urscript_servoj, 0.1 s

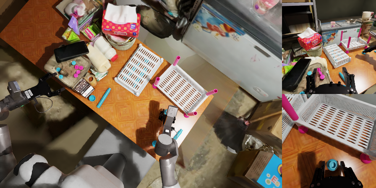R joints 20 24 -47 -98 57 49 -39, 476 -52 39, 60 22 -77, 34 -94 0, 43. L joints 50 16 -70 -123 -39 20 -65, 263 436 295, 89 -37 -25, -38 -92 0, 70. Camera 346 38 1150, 11 8 -99, 60 -80 0
servoj([0.3525, 0.4164, -0.8148, -1.7114, 0.9973, 0.8588, -0.6852]) # right
rq_move(99) # right
servoj([0.8739, 0.2818, -1.2188, -2.1479, -0.6866, 0.3572, -1.1405]) # left
rq_move(0) # left

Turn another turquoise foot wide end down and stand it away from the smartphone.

servoj([0.3525, 0.4164, -0.8153, -1.7104, 0.9973, 0.8584, -0.6849]) # right
rq_move(86) # right
